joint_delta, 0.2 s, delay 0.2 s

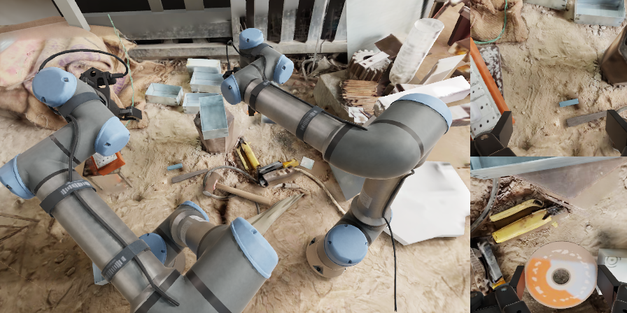R joints -52 -104 -86 -82 89 -51, 542 -51 251, 0 -3 -100, 100 -3 0, 71. L joints -45 -53 -112 -84 71 39, 371 371 408, 46 2 -89, 3 -100 0, 88. Camera -146 21 1004, 52 0 -85, -4 -100 -3

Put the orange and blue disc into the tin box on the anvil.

R595389665456509516489
